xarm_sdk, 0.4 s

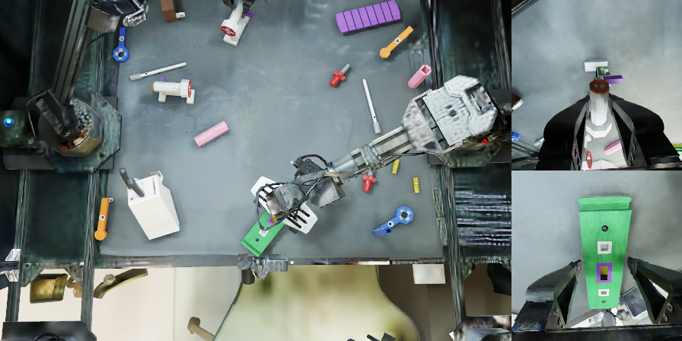R -203 -21 31, 0 0 -100, -63 -77 0, 62. L 294 74 65, -16 6 -98, -39 -92 0, 20. Camera -291 28 1039, 18 1 -98, -1 -100 -1
right.set_servo_cartesian([-203.2, -21.3, 30.7, 179.9, 0.1, -39.2])
right.set_gripper_position(841)
left.set_servo_cartesian([293.9, 73.9, 65.5, 179.8, 10.0, -23.2])
left.set_gripper_position(277)

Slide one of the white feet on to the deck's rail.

right.set_servo_cartesian([-203.0, -21.5, 20.0, 179.7, 0.2, -39.2])
right.set_gripper_position(850)
left.set_servo_cartesian([298.8, 76.2, 68.3, 179.9, 9.5, -22.5])
left.set_gripper_position(0)
